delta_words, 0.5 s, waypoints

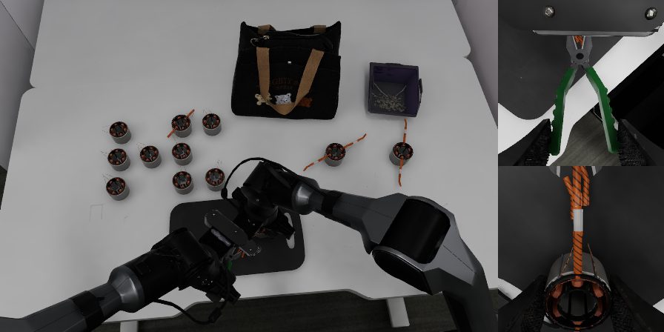R 15 862 282, 0 100 0, -77 0 64, 46. L -80 775 158, 7 99 9, 77 1 -64, 49. Camera 897, -1 90 44, 100 1 0

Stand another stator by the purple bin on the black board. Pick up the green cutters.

R left 1 down 6 tipleft 1 close 45 L right 12 down 1 away 16 tipaway 1 tipright 1 close 3
